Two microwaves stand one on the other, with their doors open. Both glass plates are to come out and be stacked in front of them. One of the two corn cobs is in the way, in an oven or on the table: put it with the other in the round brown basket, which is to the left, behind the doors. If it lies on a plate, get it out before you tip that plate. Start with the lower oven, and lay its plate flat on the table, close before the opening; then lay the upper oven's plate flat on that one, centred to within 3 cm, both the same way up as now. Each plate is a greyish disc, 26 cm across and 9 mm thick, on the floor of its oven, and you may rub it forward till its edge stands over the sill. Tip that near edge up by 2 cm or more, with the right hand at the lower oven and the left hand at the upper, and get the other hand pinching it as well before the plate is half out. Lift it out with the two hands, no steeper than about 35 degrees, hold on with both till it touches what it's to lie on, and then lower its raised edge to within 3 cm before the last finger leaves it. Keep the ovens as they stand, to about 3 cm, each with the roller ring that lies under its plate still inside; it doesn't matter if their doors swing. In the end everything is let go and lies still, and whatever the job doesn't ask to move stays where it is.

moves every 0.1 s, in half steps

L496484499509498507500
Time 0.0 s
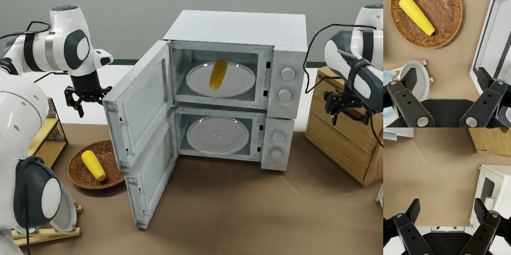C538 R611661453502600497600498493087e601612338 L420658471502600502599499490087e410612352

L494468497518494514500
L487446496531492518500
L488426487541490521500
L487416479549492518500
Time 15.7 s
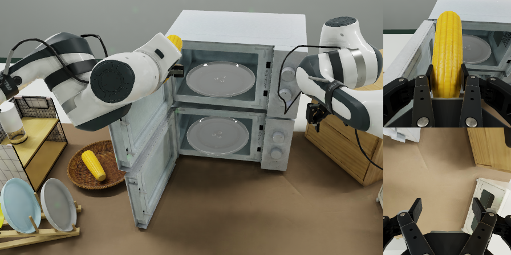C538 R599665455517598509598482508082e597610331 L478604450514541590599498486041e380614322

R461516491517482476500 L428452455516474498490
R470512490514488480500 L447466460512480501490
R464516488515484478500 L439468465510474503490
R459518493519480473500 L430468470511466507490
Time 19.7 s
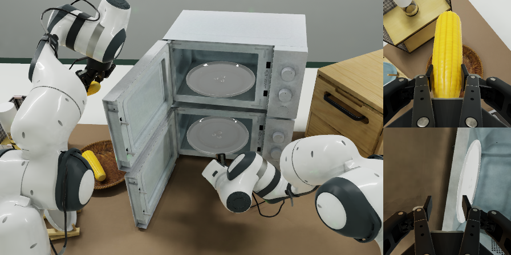C538 R517728488490544589493410544052e581631362 L410648500457587522564512576041e419621371

R488500518500494504500 L492596533490518469490
R490496513 L494598529490520469490
R491496511 L495598525492520469490
R493498511 L497596523494518468490
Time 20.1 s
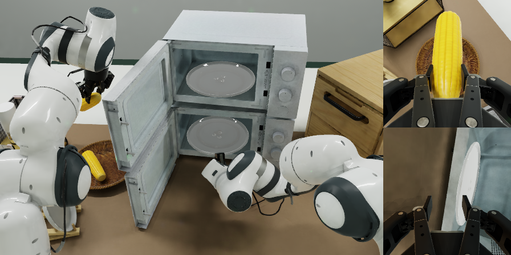C538 R517728489489544589493410543052e581632363 L408663505470593520570507571041e416622374

R495500509 L500598520494518468490
R497502506 L502598516496518470490
R499502504 L504598514497516472490
L505598509499516474490
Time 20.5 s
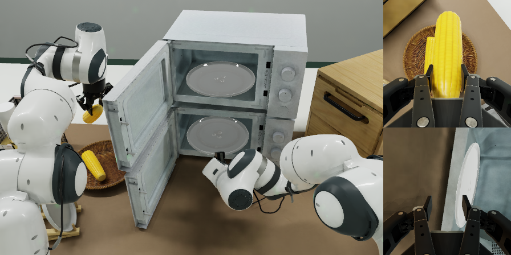C538 R516728490487544589494410544052e581632364 L407677507482597519574501567041e414623375

L507598505499516476490
L506598503501516478490
L508598499502514480490
L507598495502514482490
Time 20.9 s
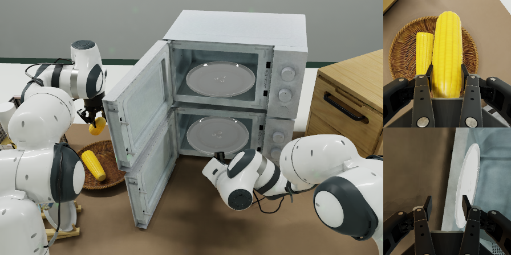C538 R516728490487544589494410544052e581633364 L407692509491598518577495564041e412624376

L509588493502512484490
L509588493502510488490
L507590493503510490490
L507564493503508492490
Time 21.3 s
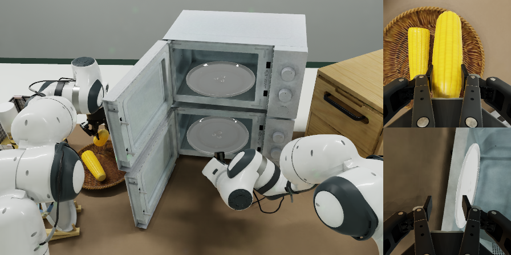C538 R516728490487544589494410544052e581633364 L408706508494598518578493562041e412624377

L511560491503506492490
L513558488503506492490
L523556477503506492490
L530556468503504492490
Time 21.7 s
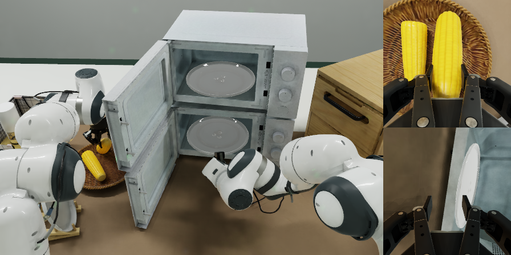C538 R516728490487544589494410544052e581633364 L409715507495598519579493561041e412624377

L537554461503504492490
L539556455503502494490
L537562455501502494490
L533564458501500494490
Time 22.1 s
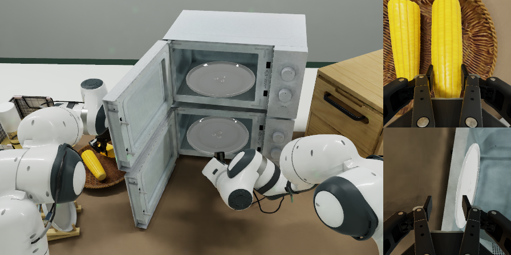C538 R516728490487544589494410544052e581633364 L414722503496598519580492559041e413624376

L524552465
L517544472
L513536476
L511532478
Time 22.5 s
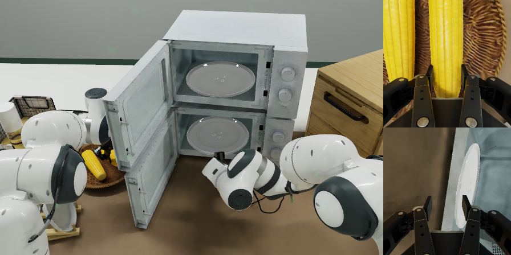C538 R516728490487544589494410544052e581633364 L417729500496598519580491559041e414623376

L512528480
L512526482
L510520485
L510522485
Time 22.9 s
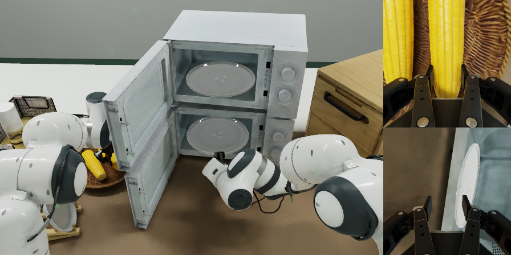C538 R516728490487544589494410544052e581633364 L417731499496598520580491559041e414624376

L510524487
L512526486
L511522489
L511518489
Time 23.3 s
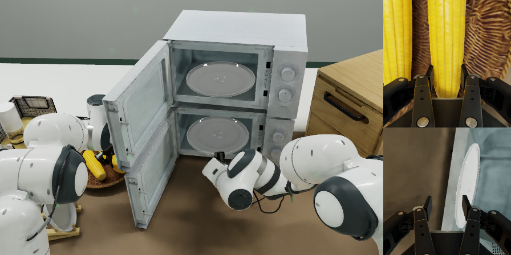C538 R516728490487544589494410544052e581633364 L418733498497598520580491559040e414624376

L509512491
L509510491
L509510491
L507510491
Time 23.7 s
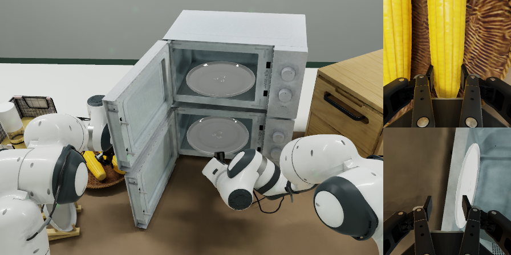C538 R516728490487544589494410544052e581632364 L418733498497598520580491559040e414624376

L507508491
L505506491
L505506493
L505506493
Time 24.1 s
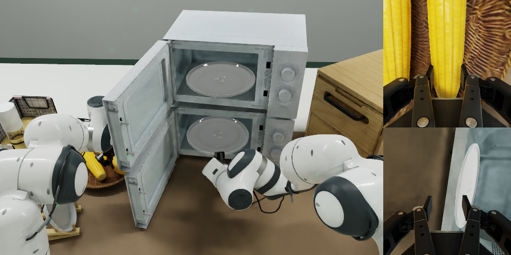C538 R516728490487544589494410544052e581632364 L418734498497598520580490560040e414624376

L505506493
L505506493
L505506493
L505506493
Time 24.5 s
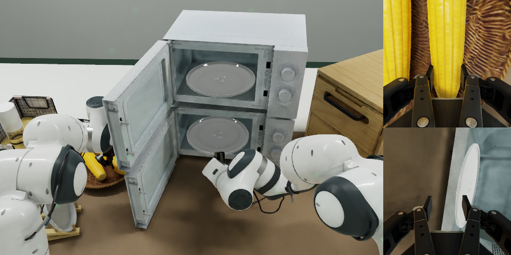C538 R516728490487544589494410544052e581632364 L418734498498598521579489560040e414623376

L505506493
L505506493
L505506493
L505506493498502500521
R500500502 L505506493498502500521
R502502518 L505498491498502500521
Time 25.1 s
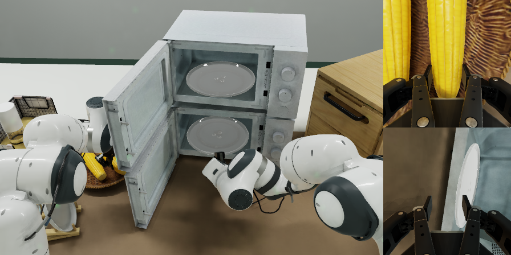C538 R516728490487544589494410544052e581632364 L419735497498598520579489560052e414623376

R504502534 L503490492498502500516
R504504552 L496452499
R501508570 L490422499
R493514571 L485394492
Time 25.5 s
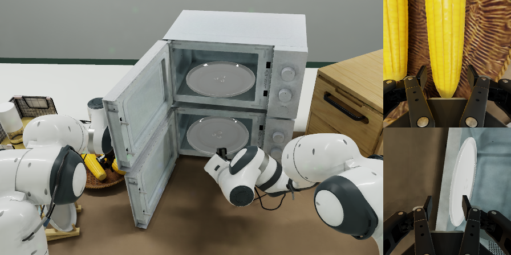C538 R519726494488542590494409542052e582633365 L420733496499598519580489560061e414622374

R485522570 L480378484500498504500
R483524555 L480398488
R481526543 L468400484497494508500
R482526534 L456404483496492515500
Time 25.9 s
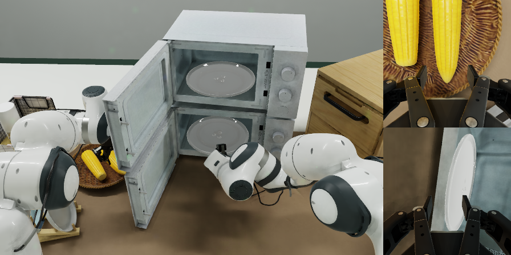C538 R518727500488542590493409542052e581637368 L420721492499598518579489561061e413618368

R484526530 L443398481492490519500
R483524526 L450414490496492517500
R485526522 L448408490496492517500
R486530520 L446406485494490519500
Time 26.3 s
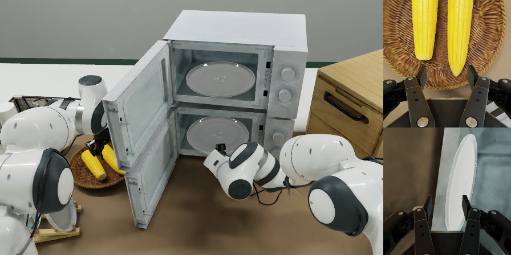C538 R518728502488542590493409542052e581639370 L415712489494599515577495563061e412616363

R486532518 L439396479493488523500
R486530516 L446406485495490521500
R486532516 L447400482497490521500
R486532516 L447398478497490523500
